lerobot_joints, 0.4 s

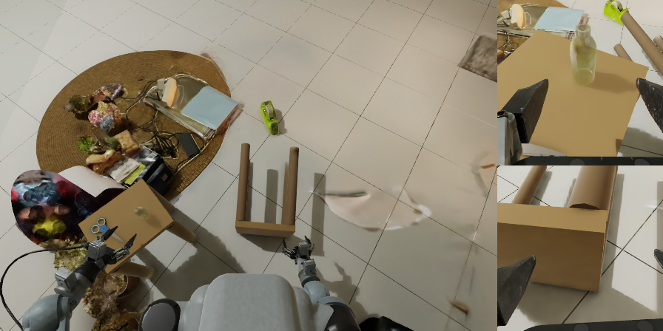R joints -115 73 27 122 12 -13 3, 292 -204 221, 80 12 -59, 14 -99 -2, 101. L joints 165 -61 -114 -126 -71 5 43, 253 444 547, 82 -29 -50, -33 -94 0, 77. Camera 100 0 1458, 41 1 -91, 1 -100 -1
{"right_j1.pos": -115.2, "right_j2.pos": 73.5, "right_j3.pos": 26.9, "right_j4.pos": 122.5, "right_j5.pos": 11.8, "right_j6.pos": -13.3, "right_j7.pos": 2.9, "right_grip.pos": 100, "left_j1.pos": 164.8, "left_j2.pos": -61.0, "left_j3.pos": -114.3, "left_j4.pos": -126.1, "left_j5.pos": -71.1, "left_j6.pos": 5.1, "left_j7.pos": 43.3, "left_grip.pos": 76}

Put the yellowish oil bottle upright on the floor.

{"right_j1.pos": -115.2, "right_j2.pos": 73.5, "right_j3.pos": 26.9, "right_j4.pos": 122.5, "right_j5.pos": 11.8, "right_j6.pos": -13.3, "right_j7.pos": 2.9, "right_grip.pos": 100, "left_j1.pos": 162.3, "left_j2.pos": -58.4, "left_j3.pos": -113.9, "left_j4.pos": -125.8, "left_j5.pos": -70.3, "left_j6.pos": 7.3, "left_j7.pos": 41.6, "left_grip.pos": 75}
